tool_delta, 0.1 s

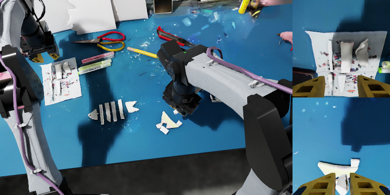R 78 658 283, -1 100 0, 76 0 -65, 12. L -355 641 468, 0 100 -2, 96 1 29, 33. Camera 719, -3 90 44, 100 3 0

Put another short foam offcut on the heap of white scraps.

R498507484499500500496 L500500500500500500501
